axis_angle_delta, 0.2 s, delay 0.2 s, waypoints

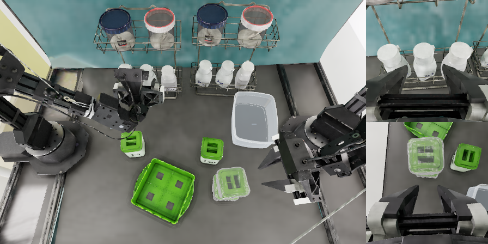R -155 -199 200, -6 58 -81, 99 11 0, 30. L 177 129 168, 95 -5 -31, -7 -100 -4, 59. Camera -258 -1 701, 45 0 -89, -2 -100 -1

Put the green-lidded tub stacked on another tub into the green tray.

right position: 0.3 0.6 -1.1; rotation: -0.58 -0.58 -0.57 1.1; gripper: 2.9
left position: -3.5 -1.5 0.3; rotation: 0.17 0.58 -0.79 6.6
